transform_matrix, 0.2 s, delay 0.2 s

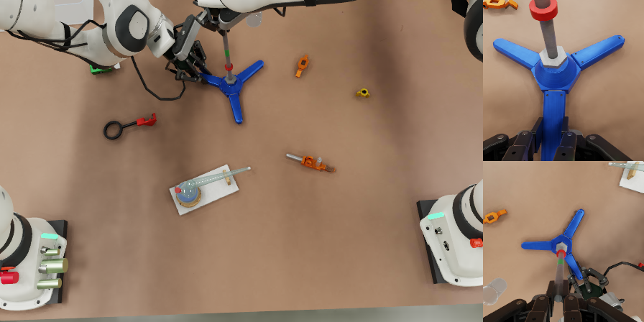R 444 17 265, 1 0 -100, -63 78 0, 13. L 468 83 17, -23 -55 -81, -93 38 0, 26. Camera -185 -6 1067, 34 0 -94, -5 -100 -2
right matrix: -0.777 -0.629 0.007 0.444 -0.629 0.777 0.002 0.017 -0.007 -0.003 -1.000 0.265; gripper: 0.013
left matrix: -0.301 -0.926 -0.226 0.468 -0.749 0.376 -0.546 0.083 0.590 0.005 -0.807 0.017; gripper: 0.026

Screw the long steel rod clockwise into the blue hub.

right matrix: -0.953 -0.304 0.000 0.438 -0.304 0.953 0.002 0.010 -0.001 0.002 -1.000 0.264; gripper: 0.001
left matrix: -0.301 -0.927 -0.226 0.468 -0.748 0.376 -0.546 0.083 0.591 0.005 -0.806 0.017; gripper: 0.000
